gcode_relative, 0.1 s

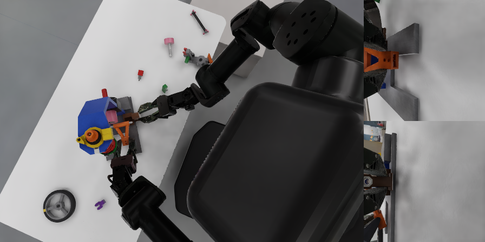R 397 -91 30, 71 50 -50, -58 82 -1, 18. L 410 23 38, 43 -62 -65, 82 57 0, 30. Camera 161 16 958, 7 -16 -98, -93 -38 0

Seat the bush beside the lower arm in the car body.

T1 G91 G1 X0.0 Y0.0 Z0.0 A0.0 B0.0 C0.0 S0.0
T2 G91 G1 X2.6 Y-2.8 Z0.9 A0.0 B0.0 C0.0 S0.0
